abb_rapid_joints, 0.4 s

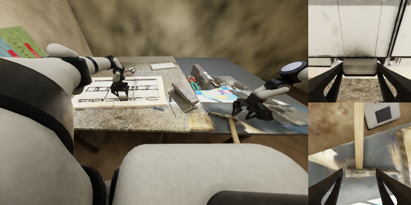R joints -70 76 -74 -77 -47 -76 -35, 341 -423 70, -16 6 -99, 33 94 0, 64. L joints -74 28 -71 -41 107 72 15, 542 286 53, 1 0 -100, 4 -100 0, 65. Torso joints 694. Base. Camera 63 59 468, 70 0 -72, -1 -100 0
T_ROB_R: MoveAbsJ [-70.2,76.1,-73.7,-77.3,-46.7,-75.7,-35.4], vmax, fine, tool0;
T_ROB_R: g_MoveTo 64.2;
T_ROB_L: MoveAbsJ [-73.8,28.3,-71.2,-41.3,106.6,72.1,15.2], vmax, fine, tool0;
T_ROB_L: g_MoveTo 64.5;
Set_torso [693.7];
Set_base [0.0,0.0,0.0];

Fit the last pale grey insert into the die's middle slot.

T_ROB_R: g_MoveTo 65.2;
T_ROB_L: MoveAbsJ [-75.2,25.5,-77.2,-37.4,106.5,70.4,9.4], vmax, fine, tool0;
T_ROB_L: g_MoveTo 54.3;
